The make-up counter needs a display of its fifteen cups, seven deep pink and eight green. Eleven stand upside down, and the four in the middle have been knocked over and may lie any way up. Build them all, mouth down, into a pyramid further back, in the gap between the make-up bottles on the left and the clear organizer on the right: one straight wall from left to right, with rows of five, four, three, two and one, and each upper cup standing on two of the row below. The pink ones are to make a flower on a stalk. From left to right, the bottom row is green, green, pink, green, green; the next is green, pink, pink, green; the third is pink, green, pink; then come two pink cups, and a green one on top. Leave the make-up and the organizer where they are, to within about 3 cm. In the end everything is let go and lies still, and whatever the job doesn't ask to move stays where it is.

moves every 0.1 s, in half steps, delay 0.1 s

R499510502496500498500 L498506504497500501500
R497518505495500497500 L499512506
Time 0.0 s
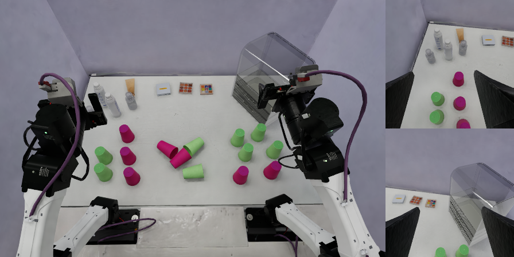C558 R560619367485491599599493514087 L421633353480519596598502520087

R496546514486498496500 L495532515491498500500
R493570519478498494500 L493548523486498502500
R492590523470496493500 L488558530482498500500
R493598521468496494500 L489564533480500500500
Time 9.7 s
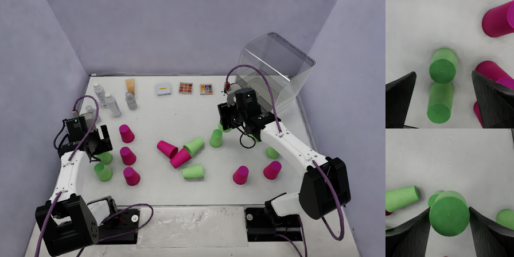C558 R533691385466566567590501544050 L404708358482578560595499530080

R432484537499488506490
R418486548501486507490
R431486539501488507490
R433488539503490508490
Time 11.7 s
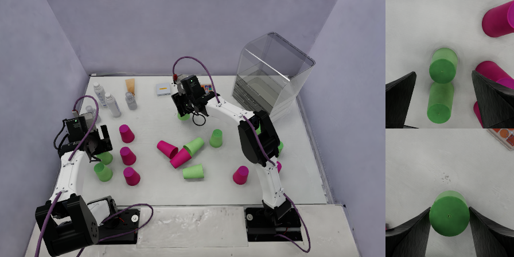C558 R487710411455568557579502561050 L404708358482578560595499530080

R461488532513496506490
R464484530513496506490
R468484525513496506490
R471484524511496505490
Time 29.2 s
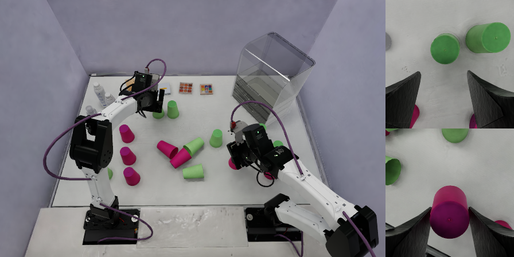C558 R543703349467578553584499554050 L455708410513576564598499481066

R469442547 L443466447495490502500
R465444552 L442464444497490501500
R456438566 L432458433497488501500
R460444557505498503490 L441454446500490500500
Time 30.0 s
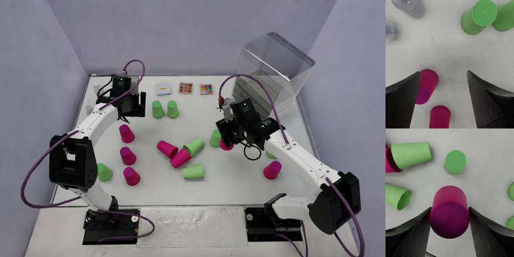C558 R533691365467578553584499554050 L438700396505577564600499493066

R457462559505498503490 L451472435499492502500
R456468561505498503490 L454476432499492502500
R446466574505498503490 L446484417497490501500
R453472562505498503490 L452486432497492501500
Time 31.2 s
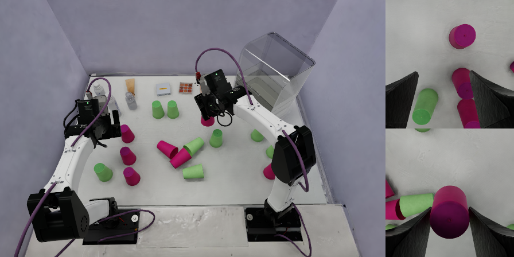C558 R514692393467579551584499555050 L416697367491576565599498516074

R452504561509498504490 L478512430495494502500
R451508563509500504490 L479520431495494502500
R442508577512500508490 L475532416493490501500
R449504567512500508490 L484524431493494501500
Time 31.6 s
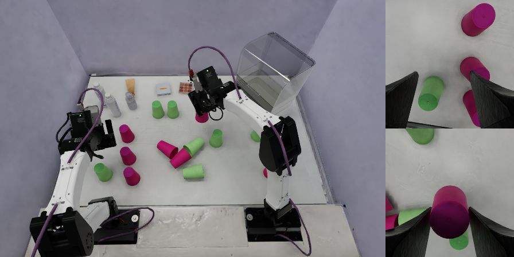C558 R508697401467580550583499556050 L412699357485575564597499524074

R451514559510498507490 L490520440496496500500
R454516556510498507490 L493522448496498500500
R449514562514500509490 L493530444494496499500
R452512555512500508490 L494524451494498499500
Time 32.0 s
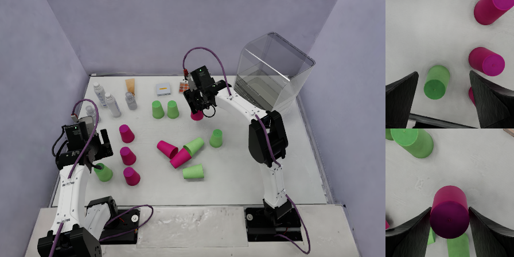C558 R503704408467580550583499556050 L409702349481575563595499530074

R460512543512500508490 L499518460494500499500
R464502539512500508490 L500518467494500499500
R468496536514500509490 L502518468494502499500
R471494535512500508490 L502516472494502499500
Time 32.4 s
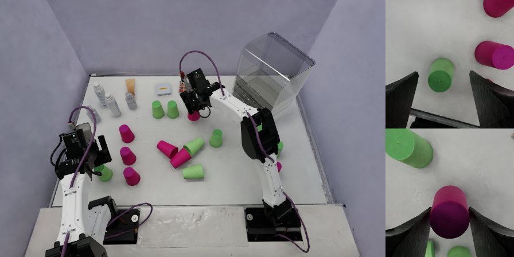C558 R500711412467580549583499556050 L408704344479575562594498534074

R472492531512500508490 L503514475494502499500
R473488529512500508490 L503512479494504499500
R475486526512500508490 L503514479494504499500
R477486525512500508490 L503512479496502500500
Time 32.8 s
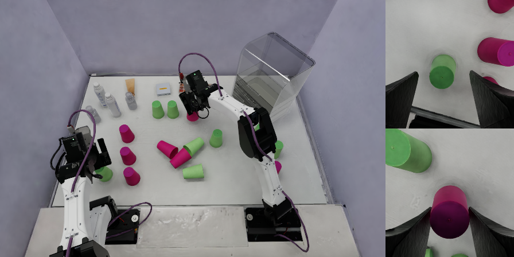C558 R499715413467580550583499556050 L407705342478576562593498536074

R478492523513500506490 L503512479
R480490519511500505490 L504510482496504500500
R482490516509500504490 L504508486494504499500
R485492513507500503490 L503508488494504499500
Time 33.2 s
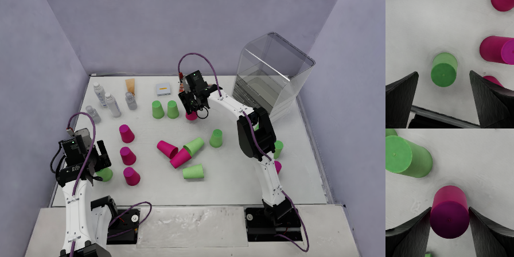C558 R498715415466579551583499556050 L407706340477575562593498537074

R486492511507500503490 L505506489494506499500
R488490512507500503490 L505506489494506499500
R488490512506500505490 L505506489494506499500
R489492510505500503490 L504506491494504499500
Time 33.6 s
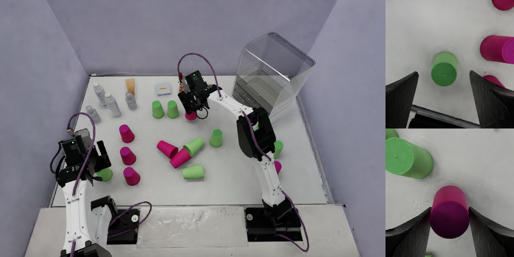C558 R497715415465578552583499556050 L407707340477576561593498536074

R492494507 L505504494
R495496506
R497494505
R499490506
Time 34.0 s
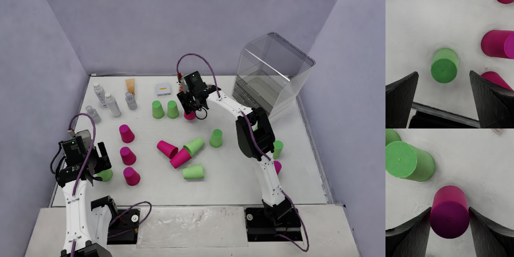C558 R496715415464577552582499557050 L407707338478577560594499535074

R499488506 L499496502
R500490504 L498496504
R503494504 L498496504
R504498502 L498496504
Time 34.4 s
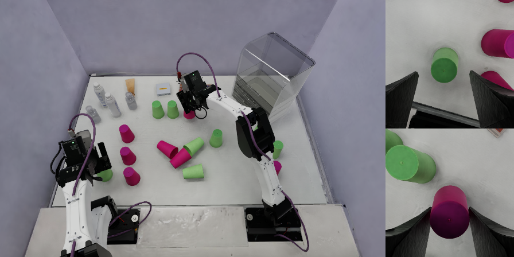C558 R495714416464577553582499557050 L408708338478578559594499535074

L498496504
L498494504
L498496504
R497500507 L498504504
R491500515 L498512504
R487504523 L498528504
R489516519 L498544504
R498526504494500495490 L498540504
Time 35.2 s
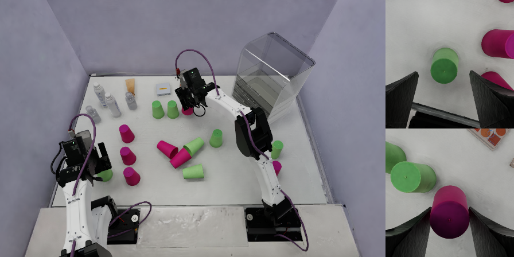C558 R492712421462573556583499556050 L408710338479578559594499535074

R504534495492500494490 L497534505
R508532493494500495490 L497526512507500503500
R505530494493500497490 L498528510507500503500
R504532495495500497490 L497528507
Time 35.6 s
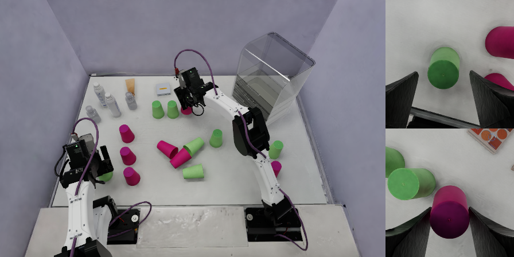C558 R492713421463574556583499556050 L408715338479578558594499535074

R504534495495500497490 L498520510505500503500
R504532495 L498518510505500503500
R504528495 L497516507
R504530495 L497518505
